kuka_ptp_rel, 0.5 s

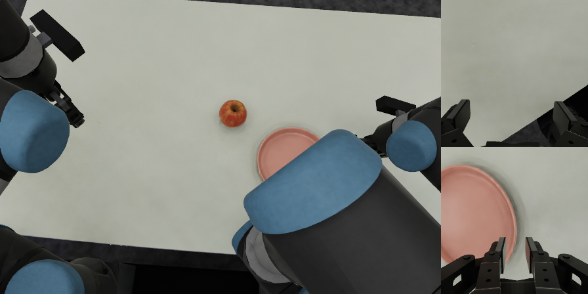R joints -230 -92 131 -113 -76 -52, 354 -369 90, 0 36 -93, 0 -93 -36, 22. L joints -203 -117 116 -89 -91 17, 326 253 309, 0 -2 -100, -64 -77 2, 85. Camera 41 -49 890, 36 1 -93, 6 -100 2

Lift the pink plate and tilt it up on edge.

R: PTP_REL {A1 1.60, A2 4.50, A3 4.35, A4 -9.25, A5 0.44, A6 1.58}
R: GRIP(22.3)
